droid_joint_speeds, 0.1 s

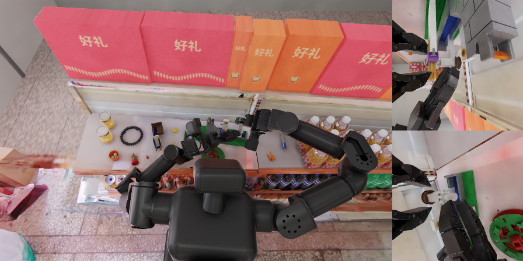R joints -120 -61 113 -121 23 -13 57, 495 -151 123, 53 19 -83, 8 96 27, 46. L joints -22 29 -38 -121 125 17 35, 426 -120 107, 42 -88 -23, -2 -26 97, 37. Camera -167 46 1088, 53 3 -85, 8 -100 1

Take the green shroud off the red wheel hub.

[-0.02, -0.02, -0.01, -0.01, -0.02, -0.02, 0.01, 0.55, 0.01, 0.02, 0.02, -0.03, 0.01, 0.00, 0.00, 0.63]
